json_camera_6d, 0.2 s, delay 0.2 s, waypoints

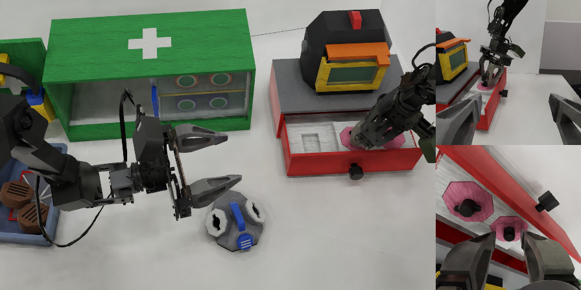R 274 -20 912, -26 34 90, -67 61 -42, 34. L 14 21 721, 97 -19 16, 25 81 -53, 68. Camera 826, 0 -55 -83
{"right": {"position": [0.274, -0.020, 0.912], "rotation": [0.691, 0.720, -0.070, -0.675, 0.607, -0.420], "gripper": 0.034}, "left": {"position": [0.014, 0.021, 0.721], "rotation": [0.023, -0.555, -0.832, 0.248, 0.809, -0.533], "gripper": 0.068}}

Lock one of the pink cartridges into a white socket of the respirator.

{"right": {"position": [0.270, -0.019, 0.915], "rotation": [0.699, 0.712, -0.064, -0.665, 0.615, -0.423], "gripper": 0.035}, "left": {"position": [0.014, 0.021, 0.721], "rotation": [0.018, -0.553, -0.833, 0.249, 0.809, -0.532], "gripper": 0.070}}
